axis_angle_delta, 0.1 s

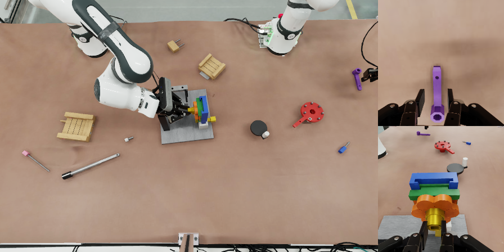R 480 4 173, -9 77 -63, 99 11 -1, 23. L 269 899 64, -17 1 -99, -7 -100 0, 38. Camera 827 30 932, -34 -2 -94, 0 100 -2

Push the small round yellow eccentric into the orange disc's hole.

right position: -0.1 0.8 0.0; rotation: -0.66 -0.39 0.65 0.3; gripper: 0.0
left position: 0.0 0.0 0.0; rotation: 0.12 -0.26 -0.96 0.1; gripper: 3.8
